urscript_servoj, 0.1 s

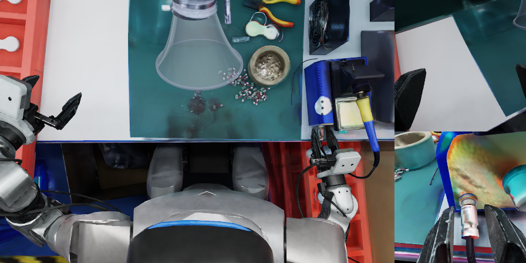R joints 30 -18 -9 23 31 -35 38, 150 -274 21, 94 12 -30, 9 -99 -10, 26. L joints 1 50 48 -41 -2 81 -81, 229 272 203, 71 -34 -61, -40 -91 4, 82. Camera 152 3 734, 0 3 -100, 0 -100 -3
servoj([0.5157, -0.3057, -0.1558, 0.4062, 0.5472, -0.6090, 0.6704]) # right
rq_move(173) # right
servoj([0.0218, 0.8680, 0.8371, -0.7124, -0.0267, 1.4213, -1.4147]) # left
rq_move(0) # left

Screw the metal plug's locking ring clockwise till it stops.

servoj([0.5457, -0.3036, -0.1541, 0.3704, 0.4867, -0.6331, 0.6106]) # right
